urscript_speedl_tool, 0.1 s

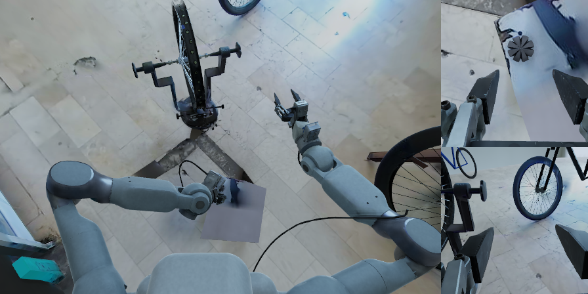R 231 1010 628, -26 17 95, 97 2 26, 63. L -11 1234 319, 20 93 32, 84 0 -54, 54. Camera 1507, 0 92 38, 100 0 0

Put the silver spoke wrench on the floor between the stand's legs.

speedl(in_tool([0.000, 0.000, 0.000, 0.00, 0.00, 0.00]), a=5) # right
rq_move(94) # right
speedl(in_tool([0.000, 0.000, 0.000, 0.00, 0.00, 0.00]), a=5) # left
rq_move(118) # left
